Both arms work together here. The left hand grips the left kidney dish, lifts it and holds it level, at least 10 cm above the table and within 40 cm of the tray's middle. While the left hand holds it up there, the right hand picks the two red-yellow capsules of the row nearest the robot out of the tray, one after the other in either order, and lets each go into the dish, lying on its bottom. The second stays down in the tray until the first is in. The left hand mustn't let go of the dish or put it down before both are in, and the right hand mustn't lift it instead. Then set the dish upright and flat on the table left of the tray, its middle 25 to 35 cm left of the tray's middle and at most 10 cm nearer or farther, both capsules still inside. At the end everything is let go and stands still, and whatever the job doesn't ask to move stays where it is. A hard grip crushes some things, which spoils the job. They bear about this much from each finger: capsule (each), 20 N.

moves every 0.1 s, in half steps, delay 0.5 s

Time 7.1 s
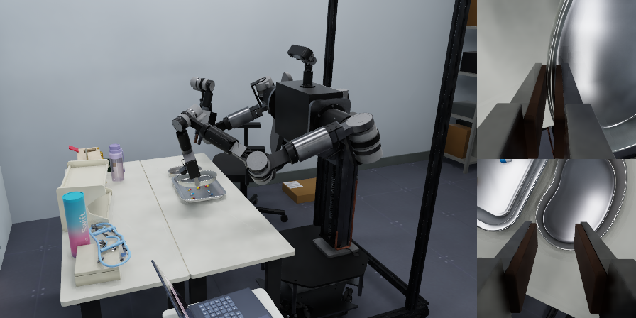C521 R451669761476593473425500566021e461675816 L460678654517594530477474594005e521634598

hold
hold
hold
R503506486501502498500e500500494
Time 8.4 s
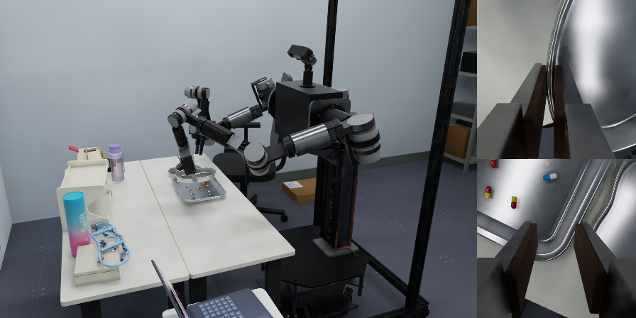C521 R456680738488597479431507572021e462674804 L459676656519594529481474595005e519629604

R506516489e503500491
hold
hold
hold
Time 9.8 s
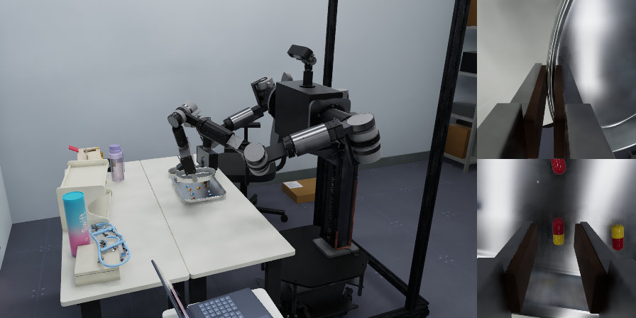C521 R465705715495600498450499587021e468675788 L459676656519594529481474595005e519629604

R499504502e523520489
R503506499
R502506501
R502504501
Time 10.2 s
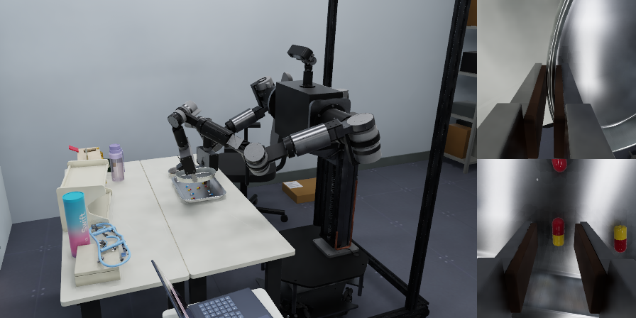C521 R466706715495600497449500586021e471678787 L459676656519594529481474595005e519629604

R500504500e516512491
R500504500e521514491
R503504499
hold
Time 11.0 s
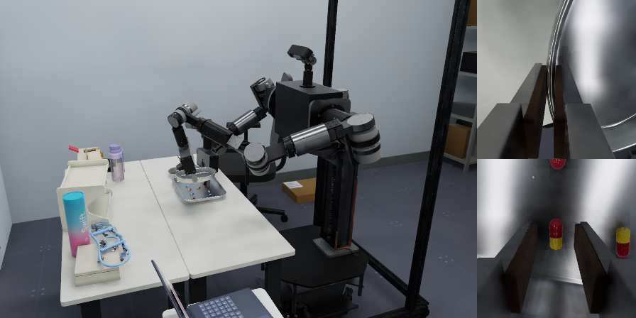C521 R466708715495600498449500586021e477683785 L459676656519594529481474595005e519629604

R503504499
R500500500
hold
R500498500
hold
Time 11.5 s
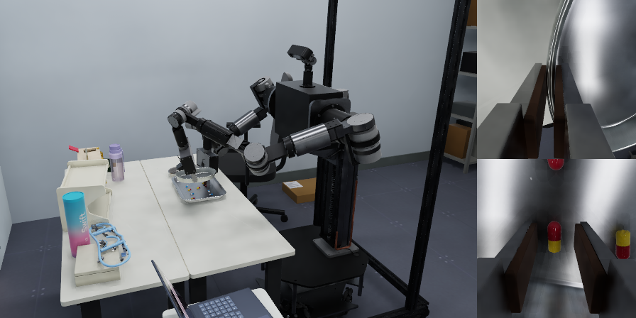C521 R466709715495600497449500586021e478684784 L459676656519594529481474595005e519629604

R500500500500500500487
R500500500500500500487
hold
hold
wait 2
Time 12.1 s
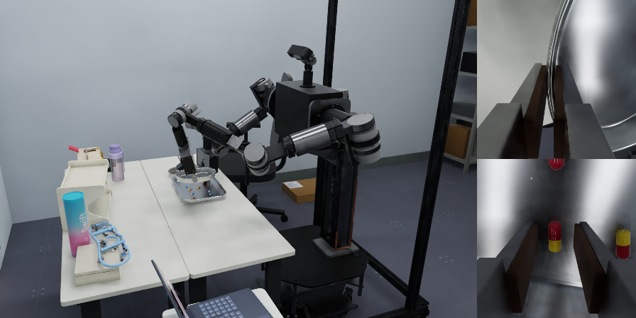C521 R466709715495600498449500586015e479684784 L459676656519594529481474595005e519629604

R497476490
R495454483497500501500
R492432476489502507500
R490416469485502512500
R491412467483502513500
R491412467483502513500e500470466
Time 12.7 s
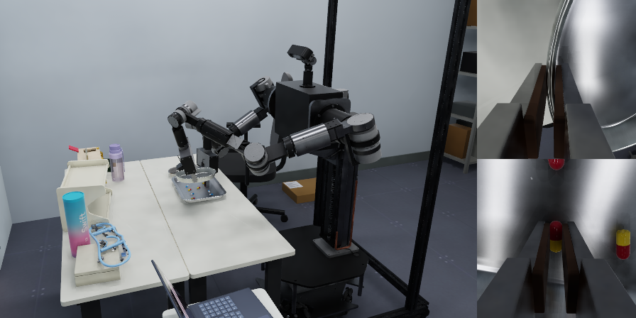C521 R466708715495600498449500586007e479684783 L459676656519594529481474595005e519629604

R495418456483500511500e507468458
R500426442481500510500
R501438432483502513500
R507446424483502513500
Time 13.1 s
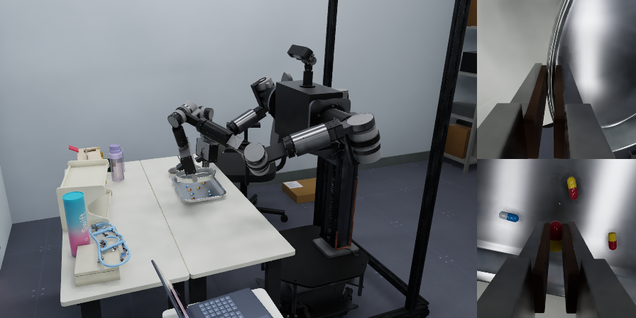C521 R464692709489599489449504586006e476677778 L459676656519594529481474595005e519629604

R509454429483502511500
R507458434483502511500
R504478465491500507500e518496479
R502496494e512504492
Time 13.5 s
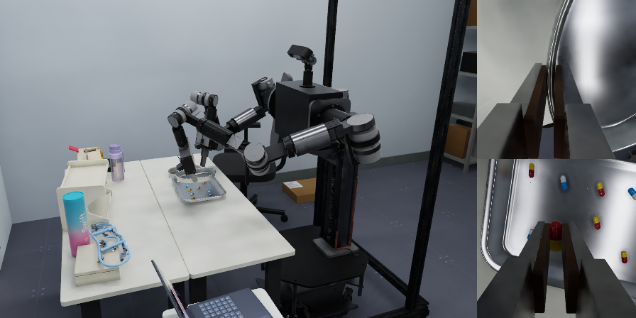C521 R463675698480595476449511586006e476669770 L459676656519594529481474595005e519629604

hold
hold
hold
R503504491
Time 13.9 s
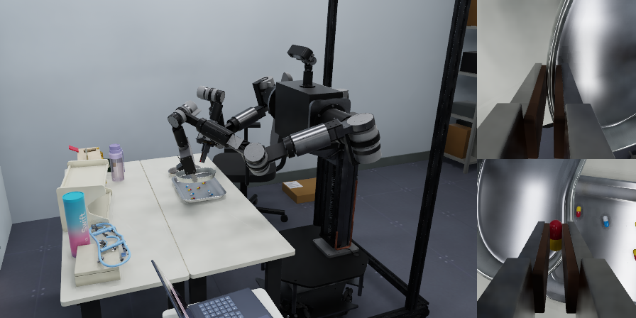C521 R464665684472589465449517584006e479665763 L459676656519594529481474595005e519629604

R507506481
R508506477
R506506477
R506506479
R508506479
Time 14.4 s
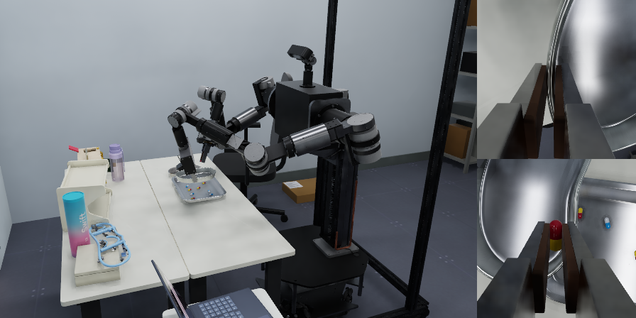C521 R464665683472589465449517584006e480665762 L459676656519594529481474595005e519629604

R508508479e521502484
R508510479e521504484
R509514480
R507516481
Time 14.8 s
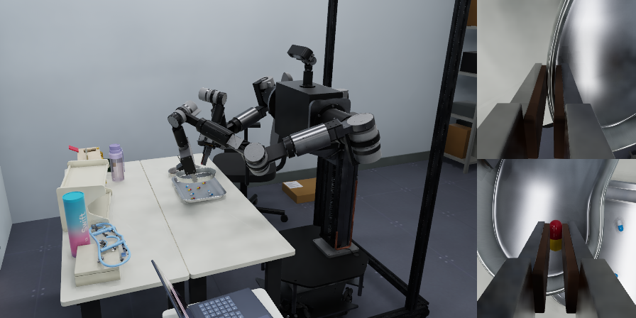C521 R466667678472589465449517584006e483665759 L459676656519594529481474595005e519629604

R506518483
R506520485
R504516489
R505514493
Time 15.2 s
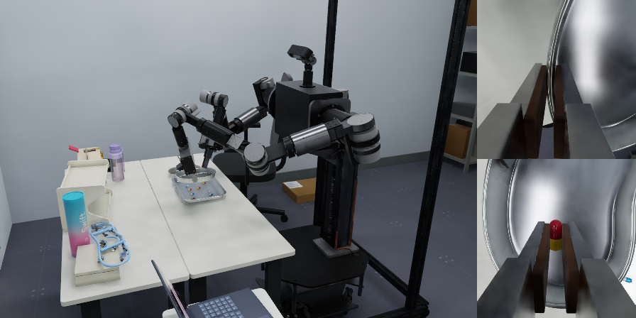C521 R467669674472589464449517584006e486665757 L459676656519594529481474595005e519629604

R503508497503500499514
R500502500503500499514
hold
hold
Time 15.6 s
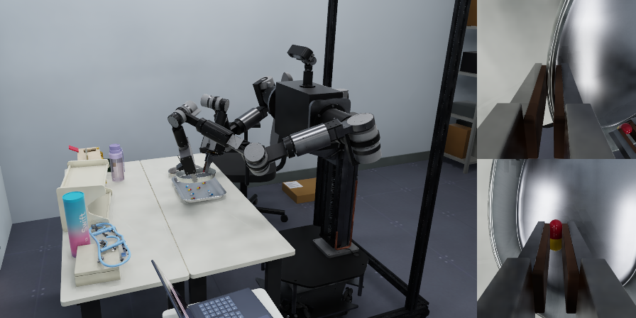C521 R469672670472589464449517584006e488666756 L459676656519594529481474595005e519629604

hold
hold
R500478504
R499458508
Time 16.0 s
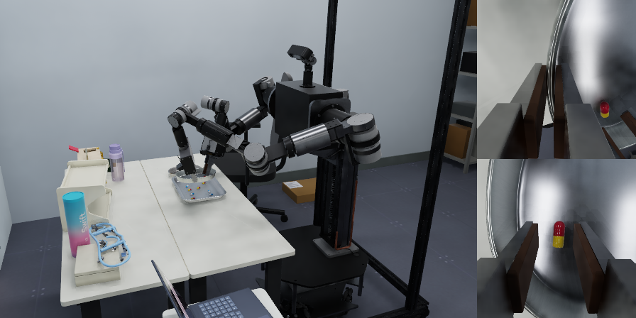C521 R469674669472590466449517585020e488666755 L459676656519594529481474595005e519629604

R492450527
R486446548
R481450557
R478454560
R479460556
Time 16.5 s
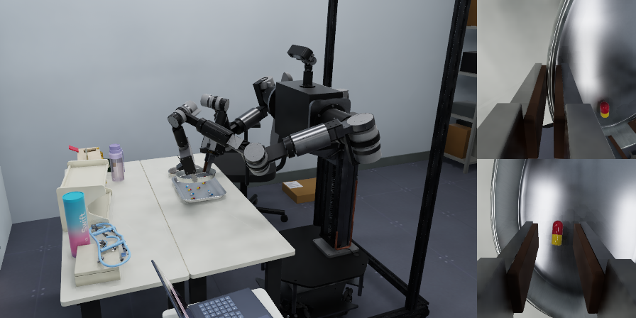C521 R469671670472590466449517585020e487665755 L459676656519594529481474595005e519629604

R481464551
R490482526
R499496504
hold
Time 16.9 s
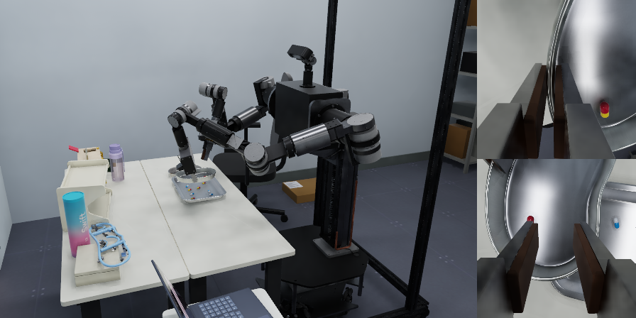C521 R466660681472590466449517584020e482660757 L459676656519594529481474595005e519629604

hold
R495514507503498499500e502510505
R485552529510496497500e506536517
R479596558520492492500e513564535
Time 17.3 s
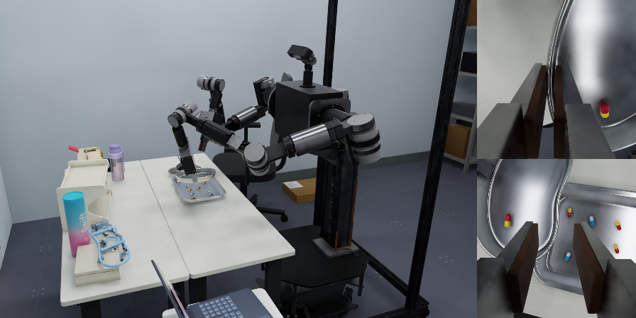C521 R463654689472590465449517584020e480660759 L459676656519594529481474595005e519629604

R478630582526488486500e521582546
R488650596530486483500e529594555
R502652605530486481500e535592560
R512634600527486480500e539580555
R517606581521488484500e535562545
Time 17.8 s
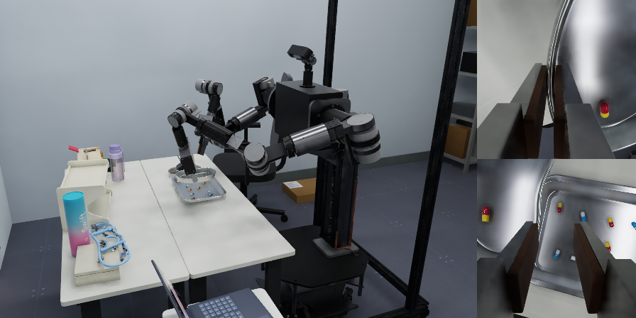C521 R461662694475592470447512584020e481665762 L459676656519594529481474595005e519629604

R513564552512492490500e523538530
R506522519504498495500e509514510
R501504503
hold
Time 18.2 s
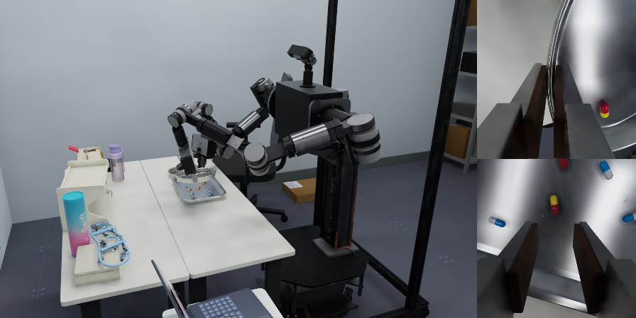C521 R460694715489599490438502579020e487683773 L459676656519594529481474595005e519629604

hold
hold
R500502500
R500504500
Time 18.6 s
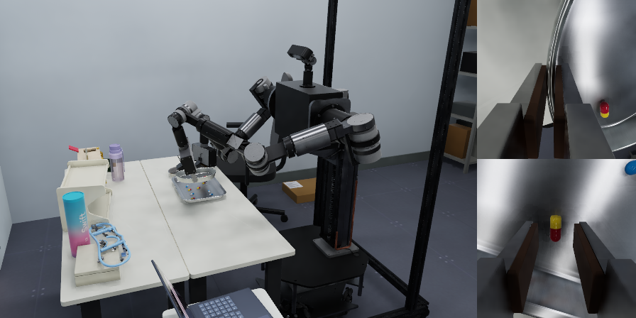C521 R462705725496600497435500576020e492691778 L459676656519594529481474595005e519629604

R500504500
R498504499
R498506499
R501506498
R501504498e488498510
R500504500e485498512
R497504501
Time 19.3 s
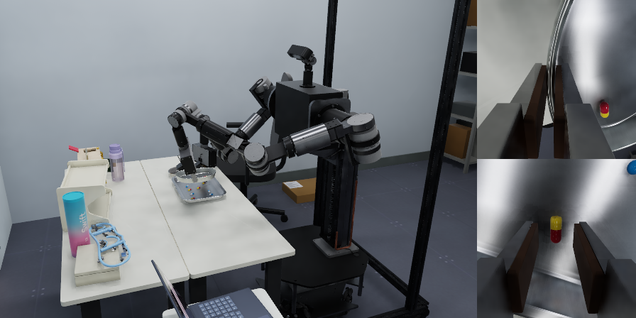C521 R462706724496600497435500576020e492691779 L459676656519594529481474595005e519629604

R500506500
R500506500
R500504500
R500504500
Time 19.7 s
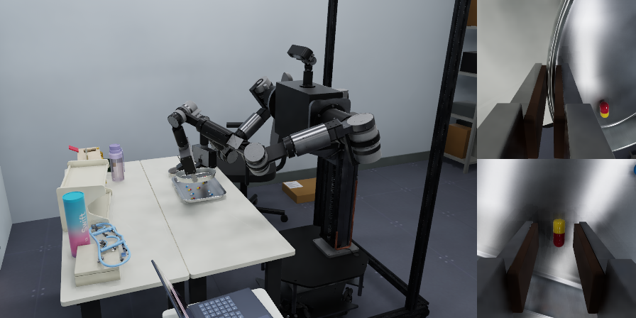C521 R462707724496600497435500576020e491691780 L459676656519594529481474595005e519629604

R500504500
R499504502e490498509
Re488498510
R499502502
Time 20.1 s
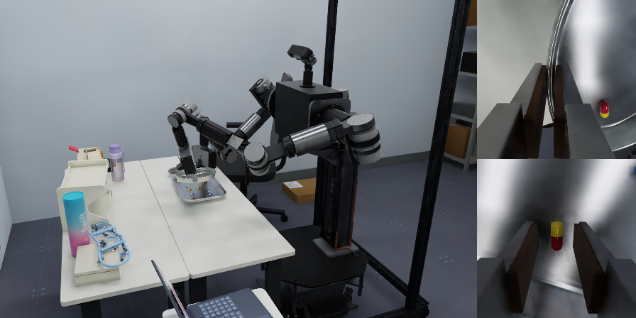C521 R461708724496600497435500576020e491691781 L459676656519594529481474595005e519629604

R500504500
R500504500
R500504500
hold
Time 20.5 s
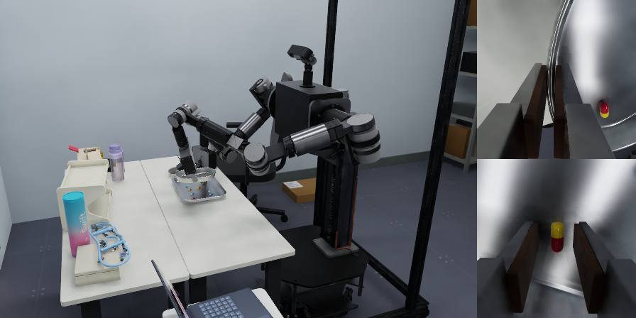C521 R462708724496600497435500576020e490692782 L459676656519594529481474595005e519629604

R500500500
hold
R500498500
R500496500
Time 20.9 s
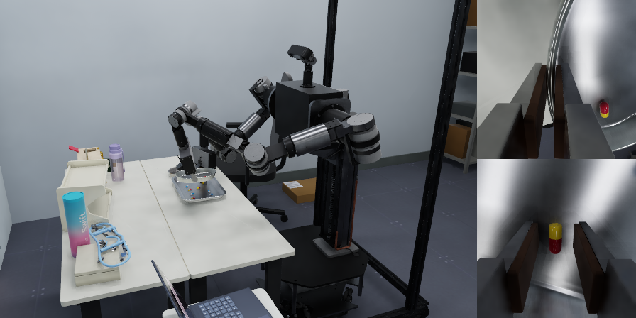C521 R461709724496600497435500576020e490692782 L459676656519594529481474595005e519629604

hold
R500500500500500500487
R500500500500500500487
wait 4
R500476489
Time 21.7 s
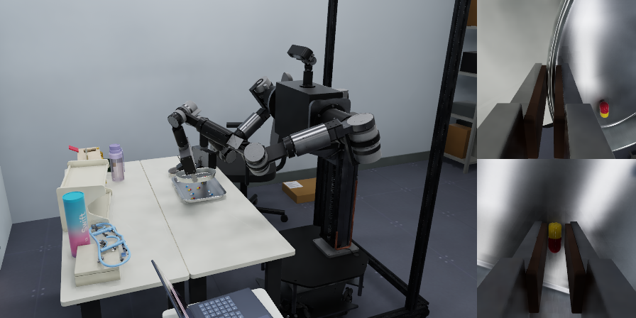C521 R461709724496600497435500576008e489691782 L459676656519594529481474595005e519629604

R498452476497500501500
R495428462490500505500
R493412455482502508500
R495412449479502509500
R499414444481500510500
R506424432482502508500
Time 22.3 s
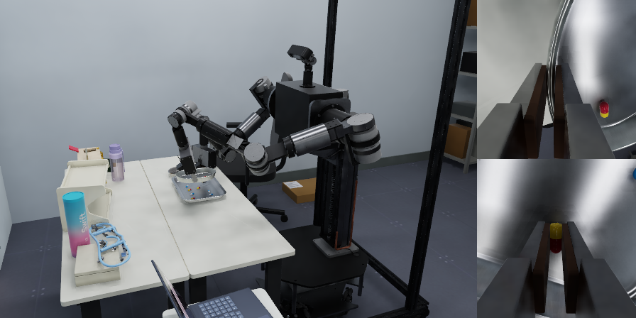C521 R461705723496600497435500576006e488689780 L459676656519594529481474595005e519629604

R510436421480502508500
R513442418481500510500e505466463
R516446416481500510500e504466465
R514450422482502508500
